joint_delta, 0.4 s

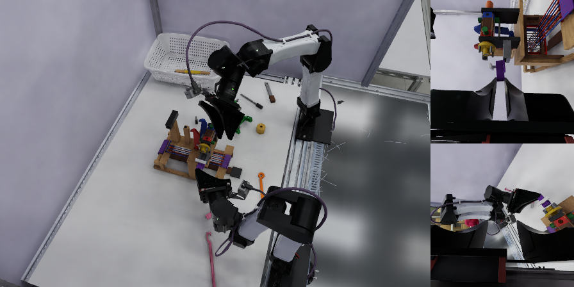R joints 42 100 106 -41 -36 30, 263 82 325, 11 88 -45, 56 -43 -71, 64. L joints -7 89 15 72 55 91, 323 143 167, 47 -88 0, -1 0 -100, 16. Camera 126 621 1074, 16 -55 -82, -96 -28 -1

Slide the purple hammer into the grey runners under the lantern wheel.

R552508472458593567501 L500500500500500500484
